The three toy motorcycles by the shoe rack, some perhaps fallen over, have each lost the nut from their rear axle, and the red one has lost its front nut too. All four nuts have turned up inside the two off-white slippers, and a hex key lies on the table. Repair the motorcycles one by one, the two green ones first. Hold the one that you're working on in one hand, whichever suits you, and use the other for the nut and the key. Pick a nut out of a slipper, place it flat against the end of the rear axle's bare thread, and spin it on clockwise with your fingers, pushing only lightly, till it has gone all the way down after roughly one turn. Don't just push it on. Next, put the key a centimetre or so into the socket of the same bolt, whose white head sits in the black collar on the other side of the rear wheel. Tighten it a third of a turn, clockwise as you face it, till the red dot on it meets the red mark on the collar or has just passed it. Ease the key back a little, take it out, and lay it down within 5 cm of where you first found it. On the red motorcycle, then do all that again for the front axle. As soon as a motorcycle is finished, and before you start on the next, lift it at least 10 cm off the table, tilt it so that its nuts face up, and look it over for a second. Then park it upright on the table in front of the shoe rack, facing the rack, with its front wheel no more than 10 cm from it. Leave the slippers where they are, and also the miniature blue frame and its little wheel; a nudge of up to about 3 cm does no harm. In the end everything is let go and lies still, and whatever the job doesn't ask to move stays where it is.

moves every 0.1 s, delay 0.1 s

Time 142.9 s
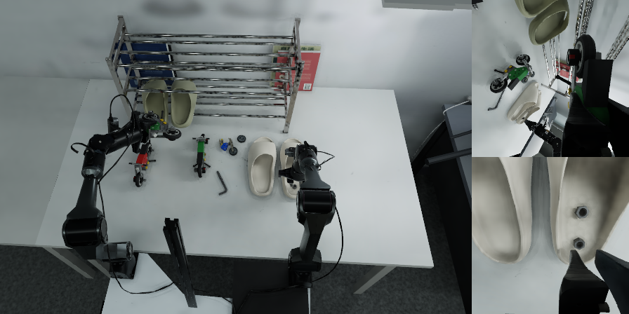C559 R552826412500600501600500497027 L428766436554548569512414550023

L473517487489487504490
L470520486488486505490
L475516488490488503490
L473518488489487504490
L471521486488486505490
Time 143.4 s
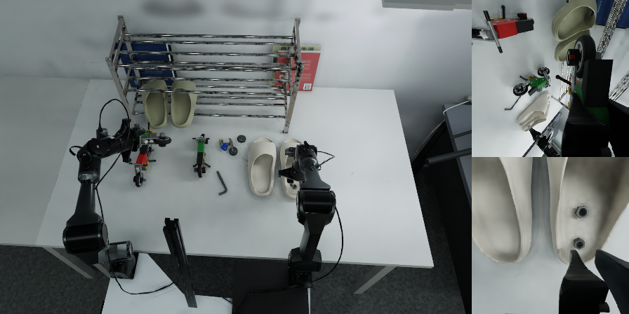C559 R552826412500600501600500497027 L417773431540563567508425566023

L476517489490488504490
L474519489489487504490
L471522488488486505490
L476518490491488503490
L474521489489487504490
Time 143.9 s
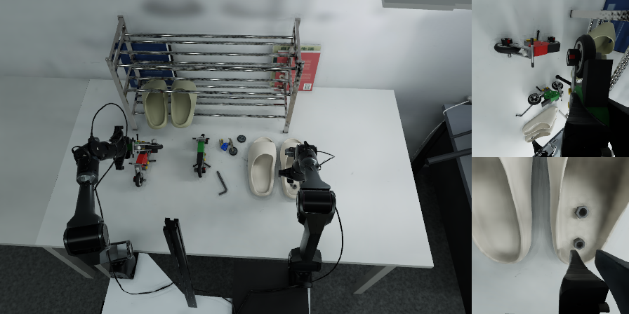C559 R552826412500600501600500497027 L407781425526576560501438578023

L472524488487486505490
L477520491490488504490
L474524490488487504490
L471527489487486504490
L476524490489488504490
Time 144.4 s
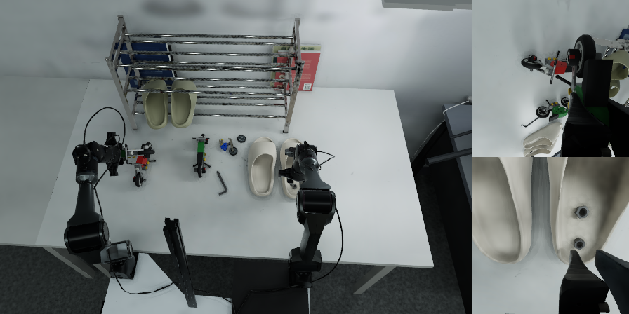C559 R552826412500600501600500497027 L398789421514586550492451587023

L474525488488487504490
L471527486487486505490
L476523488489488504490
L474524486488487505490
L472526483486486506490
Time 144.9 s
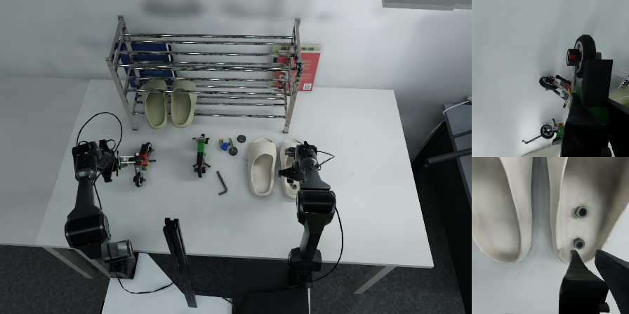C559 R552826412500600501600500497027 L389797415502593536480465592023

L477522486489488504490
L475523483488488505490
L472524480486487506490
L477521483489489505490
L475522480487488506490
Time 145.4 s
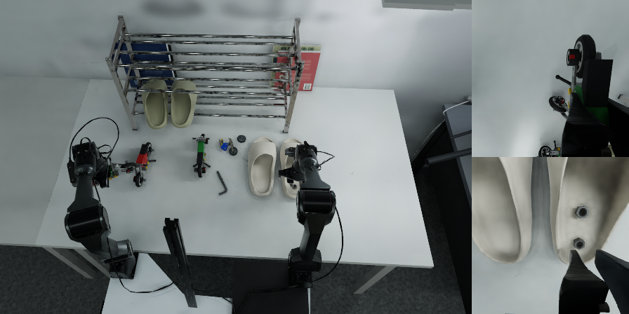C559 R552826412500600501600500497027 L379805409492598519467480592023

L474524477486486507490
L478520481488488506490
L478522477487488506490
L478523476487489507490
L480522477488490506490
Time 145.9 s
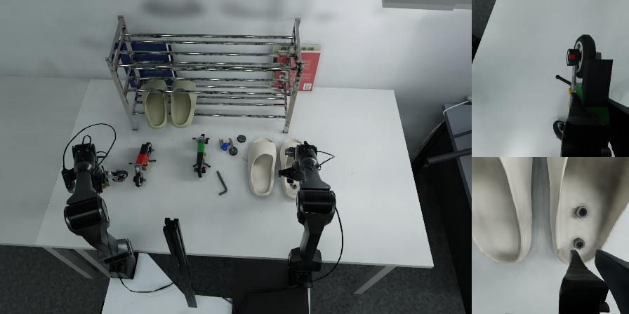C559 R552826412500600501600500497027 L371812403484599501454491588023

L484523481490492505490
L489523485493494504490
L492523488495496503490
L494521494497498502490
L495518498
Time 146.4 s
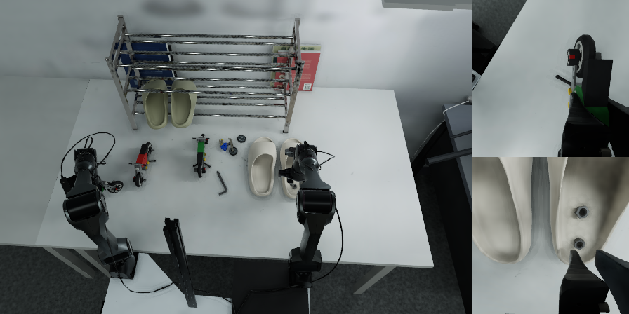C559 R552826412500600501600500497027 L367820396481597488446500584023

L496515499
L497514498
L497512497
L498512498
L498512498
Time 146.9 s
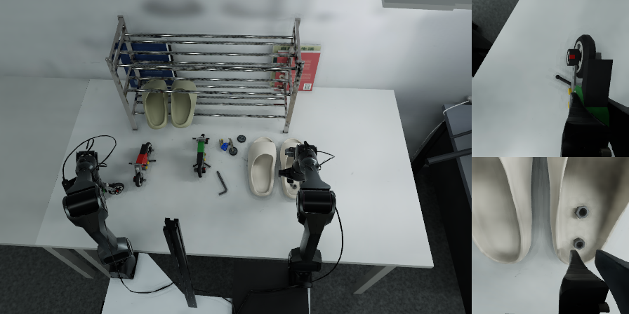C559 R552826412500600501600500497027 L366825396481597488446500584023

L498511498
L498509498
L498507498
L498505497
L498505497
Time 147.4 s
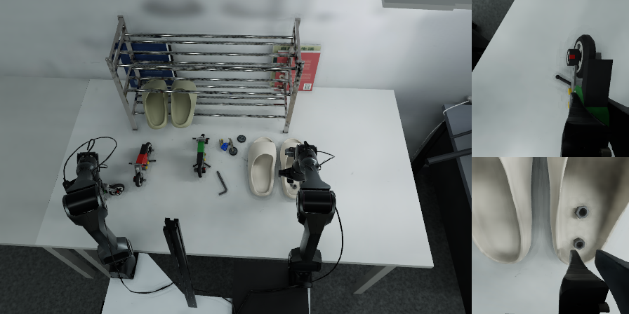C559 R552826412500600501600500497027 L366826397481597488446500584023

L498505497
L498504498
L499503498
L500503497
L500503498
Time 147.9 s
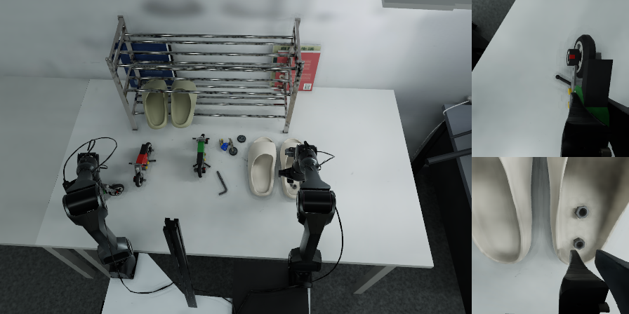C559 R552826412500600501600500497027 L366827396480597488445499584023

L500503498499500500539
L500503498499500500539
L500503498499500500530
L500501499500500500510
hold
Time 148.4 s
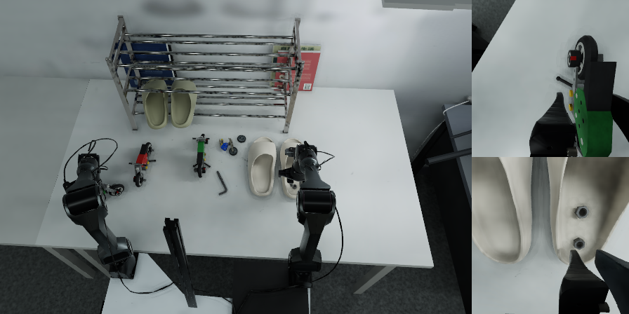C559 R552826412500600501600500497027 L366828396479597487446500584060

hold
hold
L500490501506500498500
L500480501511500496500
L502473501515501494500
L503470502516502493500
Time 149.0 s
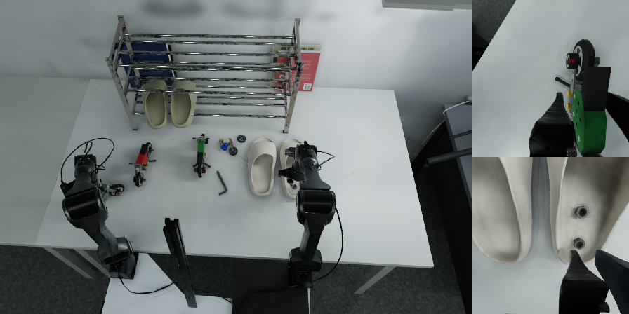C559 R552826412500600501600500497027 L365825395481598493445495583060

L504470502517503493500
L504470502517503493500
L504479502509525497500
L504489501501547503500
L504494501496562507500
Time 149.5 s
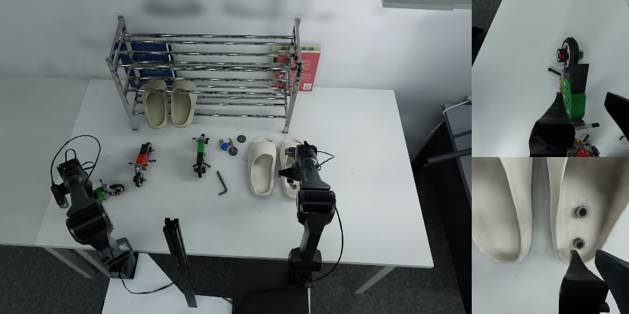C559 R552826412500600501600500497027 L365815396489599513456484588060

L503496500494567509500
L503496500494568509500
L503496500494568509500
L503496500494568510500
L503496500494569510500
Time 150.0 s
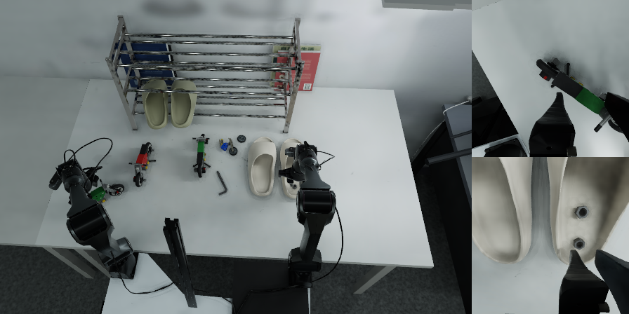C559 R552826412500600501600500497027 L365814396490599513547493588060

L503497500494569509500
L503497500494569509500
L504497500494568509500
L504497500494568509500
L504497500494568509500
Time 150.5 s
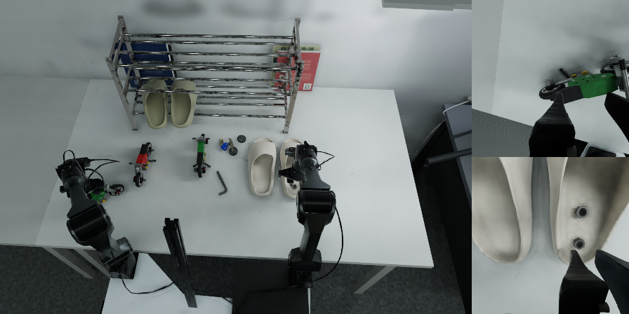C559 R552826412500600501600500497027 L364814396490599513599509511060

L504497500494568509500
L503496500494568509500
L503496500493568509500
L503496500496546506500
L503496501499524503500
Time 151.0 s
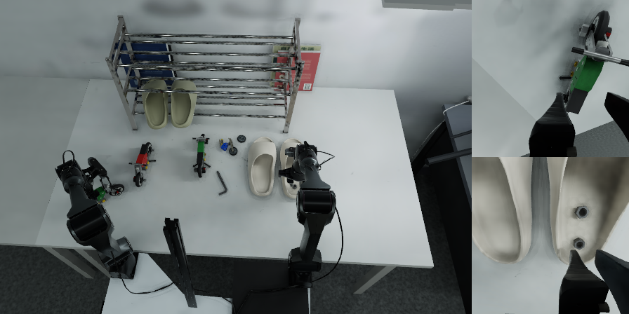C559 R552826412500600501600500497027 L365814396490599513565517426060

L502496502500508501500
L502496501
L502496501
L502496501
L501496501
L501497501
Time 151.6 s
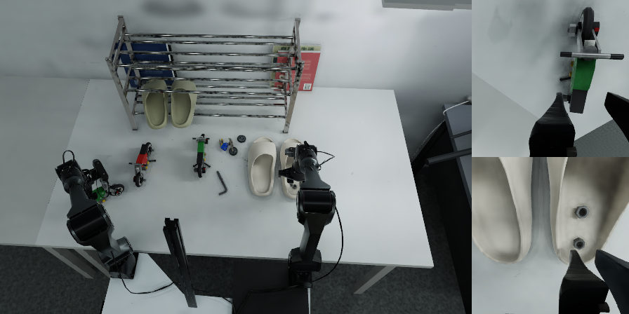C559 R552826412500600501600500497027 L365814396490599513555516418060

L501497501
hold
hold
hold
hold
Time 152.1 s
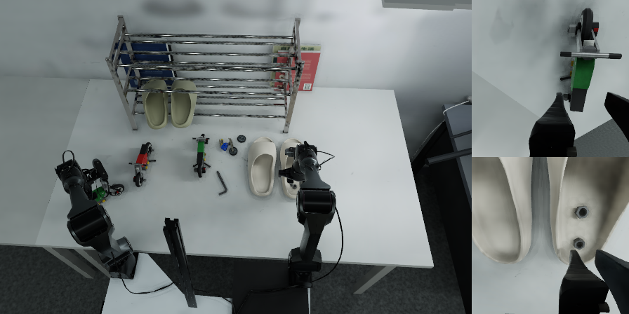C559 R552826412500600501600500497027 L365813396489599513554517418060

L501502501500500495500
L502504502500501490500
L503508502499501483500
L504513501498502478500
L505521502498502479500
L507526503498502482500
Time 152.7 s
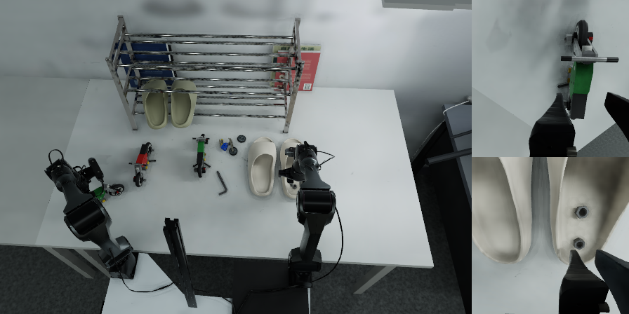C559 R552826412500600501600500497027 L366815397507599514555508417060

L507530503499501489500
L507531503499500494500
L505527501
L503524501
L503516500
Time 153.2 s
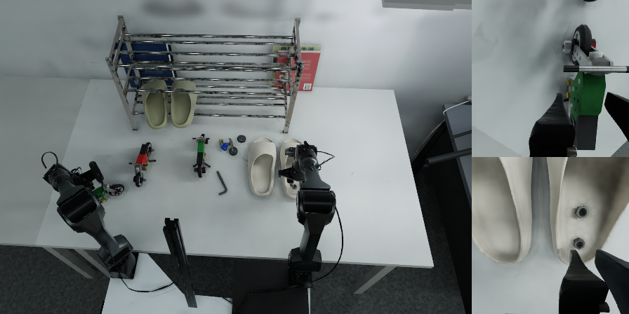C559 R552826412500600501600500497027 L368824398519597514555501416060

L503511499
L502508499499500499460
L502508498498500499460
L502507498498500499460
L501506498499500499474
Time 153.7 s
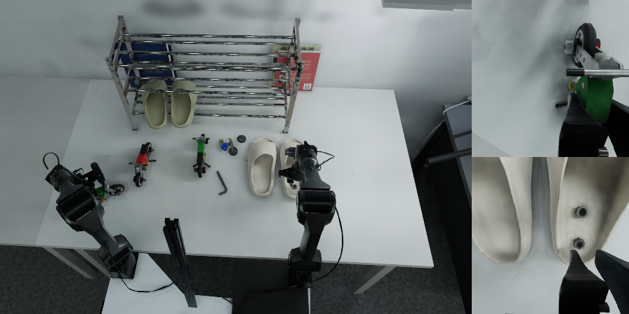C559 R552826412500600501600500497027 L368826399519597514555501416025

L501505498499500499479
L501505498499500500479
L502505498499500499479
L502499498
L501494497
L501491498
L501491498
L499489499
L498487500
